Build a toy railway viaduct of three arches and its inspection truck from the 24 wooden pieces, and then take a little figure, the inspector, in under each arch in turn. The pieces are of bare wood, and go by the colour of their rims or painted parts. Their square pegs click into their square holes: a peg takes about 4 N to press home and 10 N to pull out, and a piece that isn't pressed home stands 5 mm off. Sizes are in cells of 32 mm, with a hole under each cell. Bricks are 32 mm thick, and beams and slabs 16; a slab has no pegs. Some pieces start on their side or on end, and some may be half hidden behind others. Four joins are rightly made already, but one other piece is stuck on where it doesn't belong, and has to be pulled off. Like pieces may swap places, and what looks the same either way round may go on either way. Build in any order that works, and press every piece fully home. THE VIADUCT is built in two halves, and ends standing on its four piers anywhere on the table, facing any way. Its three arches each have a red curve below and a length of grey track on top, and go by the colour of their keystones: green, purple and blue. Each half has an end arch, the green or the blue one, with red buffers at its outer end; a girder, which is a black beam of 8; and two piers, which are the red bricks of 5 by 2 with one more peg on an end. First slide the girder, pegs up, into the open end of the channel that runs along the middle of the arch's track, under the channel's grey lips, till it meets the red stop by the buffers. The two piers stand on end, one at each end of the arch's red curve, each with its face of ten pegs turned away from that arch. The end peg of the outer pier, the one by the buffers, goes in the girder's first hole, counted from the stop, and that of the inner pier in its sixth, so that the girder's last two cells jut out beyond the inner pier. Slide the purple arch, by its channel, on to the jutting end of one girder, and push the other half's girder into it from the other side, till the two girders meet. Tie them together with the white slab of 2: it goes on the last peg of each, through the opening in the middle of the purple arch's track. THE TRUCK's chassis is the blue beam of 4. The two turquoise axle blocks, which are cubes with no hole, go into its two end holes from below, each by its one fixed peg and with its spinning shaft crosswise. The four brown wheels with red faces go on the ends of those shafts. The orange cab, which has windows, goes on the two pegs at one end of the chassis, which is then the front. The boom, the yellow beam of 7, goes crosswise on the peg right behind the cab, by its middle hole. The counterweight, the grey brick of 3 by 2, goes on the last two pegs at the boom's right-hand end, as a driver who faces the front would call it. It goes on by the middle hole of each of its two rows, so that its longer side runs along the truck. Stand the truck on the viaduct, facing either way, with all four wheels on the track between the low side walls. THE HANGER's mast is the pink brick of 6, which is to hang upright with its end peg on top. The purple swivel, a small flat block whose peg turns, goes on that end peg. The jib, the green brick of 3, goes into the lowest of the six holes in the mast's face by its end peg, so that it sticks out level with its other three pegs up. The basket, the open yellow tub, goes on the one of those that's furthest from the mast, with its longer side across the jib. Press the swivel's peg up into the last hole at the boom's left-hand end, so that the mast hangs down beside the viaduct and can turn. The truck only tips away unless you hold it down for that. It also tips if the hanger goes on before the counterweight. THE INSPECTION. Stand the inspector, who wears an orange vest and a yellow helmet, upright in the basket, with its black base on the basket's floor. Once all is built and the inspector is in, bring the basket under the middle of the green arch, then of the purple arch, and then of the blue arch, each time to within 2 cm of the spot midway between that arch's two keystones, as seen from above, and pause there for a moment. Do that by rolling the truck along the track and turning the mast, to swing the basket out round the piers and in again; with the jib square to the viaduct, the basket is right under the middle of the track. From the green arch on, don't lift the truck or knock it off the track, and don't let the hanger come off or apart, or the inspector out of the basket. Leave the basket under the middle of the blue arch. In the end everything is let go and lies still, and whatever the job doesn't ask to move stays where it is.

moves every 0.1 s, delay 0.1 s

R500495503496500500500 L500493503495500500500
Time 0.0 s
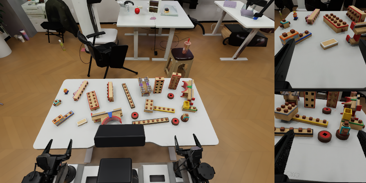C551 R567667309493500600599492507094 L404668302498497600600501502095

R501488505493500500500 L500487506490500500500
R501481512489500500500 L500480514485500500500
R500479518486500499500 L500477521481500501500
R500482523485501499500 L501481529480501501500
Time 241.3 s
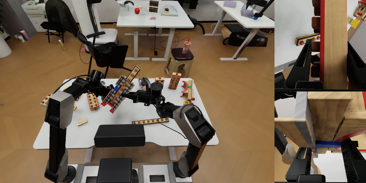C551 R482634354403503524521561577038 L473663368570569518558430541043

L499498497
L499499498
hold
hold
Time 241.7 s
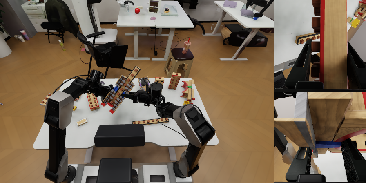C551 R482634353403503523520561577038 L472663368570569518558430542043

hold
R502504504499503499490 L501497495499501500490
R504508508498505498490 L501495492498502499490
R506511511497506497490 L502492489498502498490
R508515514497507496490 L504491486497503497490
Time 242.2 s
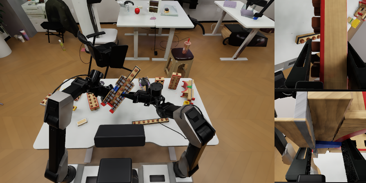C551 R482634353403503524521561576038 L472662367569570518558431542043

R510517518497508496490 L504489483497503497490
R512521522497510495490 L505487481497504496490
R511520522496510495490 L505487483498504497490
R512520522496510496490 L505487485499504497490
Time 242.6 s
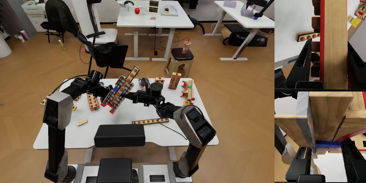C551 R482634353403504524522560577039 L472663366570570517558431544043

R509515517497507497490 L504489489500503498490
R507511513498505498490 L504491491
R506509511498504499490 L503493493501502499490
R505508508498503499490 L503494495
R504507507498502499490 L503495496501501499490
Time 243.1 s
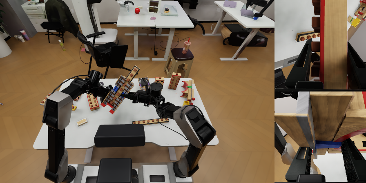C551 R482633353403503524521560577039 L471662366569570517558431544043

R503505505498501500490 L502496497
R502503503499500500490 L502497498501501500490
R501501501499500500490 L501498499
R500501500499499500490 L501499500
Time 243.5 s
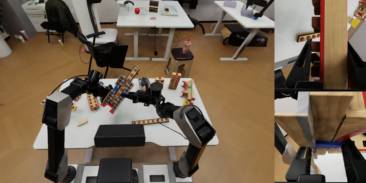C551 R482633353403503524521561577039 L471662366569570518558431544043

hold
R501502500
R500503500
R501503500
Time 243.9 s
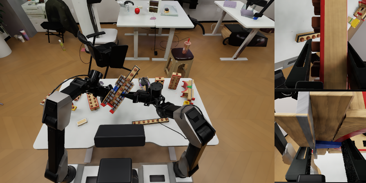C551 R482633353403503524520560577039 L471661366569570519558431543043

R501503500
R500503500
R500502501
R500502500
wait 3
R503506505499503499490 L501497496
R505511510498505497490 L502494492499501499490
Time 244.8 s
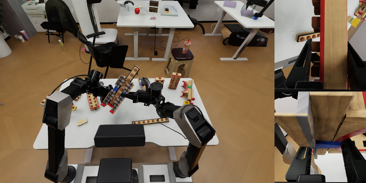C551 R482633353403503523520561577039 L472662366569570518558431543043

R507513513498507496490 L503491489499501498490
R509515517498509496490 L503488487499502497490
R511518522497511495490 L503485485498502496490
R513521526496513494490 L504483483498503496490
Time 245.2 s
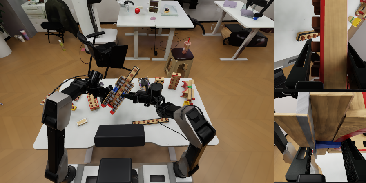C551 R482634352403504523521561576039 L472662365569570517558431544043

R513521526497513495490 L506483485499505494490
R513520526497512495490 L509482486500508492490
R513521526497512495490 L508485485497508493490
R513522526497511495490 L508489483493507496490
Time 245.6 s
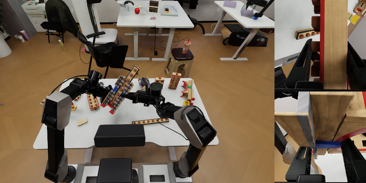C551 R482633352403504524522561576039 L472662365572568515557430543043

R513521525497511495490 L505489482493503499490
R513521525497511496490 L503489483495499502490
R513521525497511496490 L503487486500498501490
R512521524497510495490 L504484488506500499490
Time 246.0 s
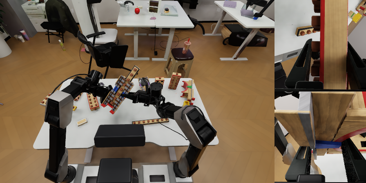C551 R482633353403504525522561576039 L471662364571569512557433547043

R509517518498508496490 L505489491504502498490
R507512514497506498490 L505492492501503498490
R505509512498504499490 L505494494501504498490
R504507510498503499490 L504495496501504499490
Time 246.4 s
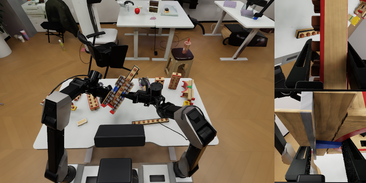C551 R482633353403504525522560577039 L471661365570569516557432546043

R503507509498503499490 L504495496501503499490
R502505507499502499490 L504496496
R501503504499501500490 L503497497
R501501502499500500490 L502498499501501499490
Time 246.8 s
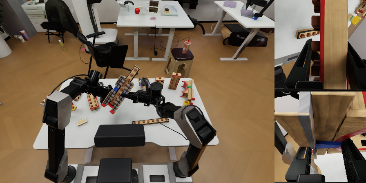C551 R482634353403504524521561576039 L471661365571569515558432545043

R500499501500500501490 L501499500501500500490
R499498500501499501490 L500500501
R499498500
hold
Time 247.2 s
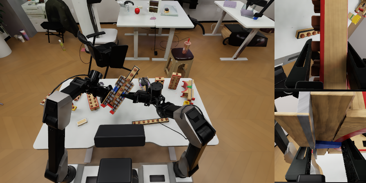C551 R482633353403503522519562576039 L471661365571569515558431544043

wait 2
R503505506500504498490 L501497496
R506511512498506497490 L502494491499500499490
R508515515497508496490 L503490487498502498490
R510519519496510495490 L504487484498503497490
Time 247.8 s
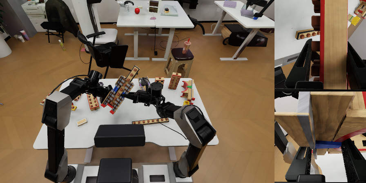C551 R482633353403504523520561577039 L471662365570569516557431545043

R513524524495512494490 L504485481497503496490
R515529529494514493490 L505482478497503495490
R516527529495514493490 L509481481499508492490
R515527528495513494490 L512480484501513488490
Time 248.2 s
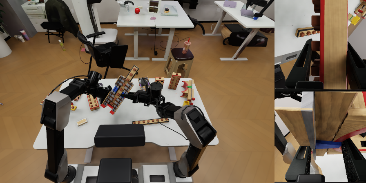C551 R482633352403504524522561576039 L471661364571569515556432547043

R515527527495512494490 L512484481495512490490
R515528527494512494490 L509489478489509495490
R515527527494512494490 L505489479490503500490
R515527527495512494490 L501488481494498504490
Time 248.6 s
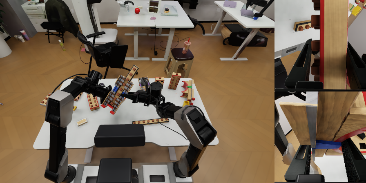C551 R482633353403505525523561576040 L472662362575565505556432547043

R514527526495511495490 L501483486503498502490
R513527524495510495490 L504480488510500499490
R510522518495507496490 L505486491507503497490
R507516514495505497490 L506491492503505497490
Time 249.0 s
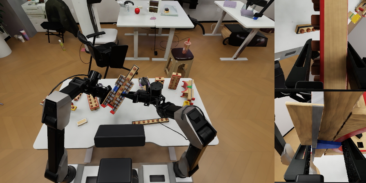C551 R482633353403504525523560577041 L470661363571569512556433550043

R506512511495504498490 L507493494501506497490
R504510508496503499490 L507494495501506497490
R503508507497502500490 L506494495501505497490
R502507505498501500490 L504495496501504498490
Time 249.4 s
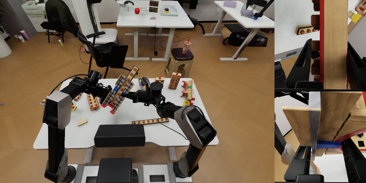C551 R482633353403504525522561576040 L471661363572568511557433548043

R501505503498500500490 L503496497501503499490
R501503501 L503498498501502499490
R500502499499499500490 L502499499501501499490
R499500498 L502500500502501500490
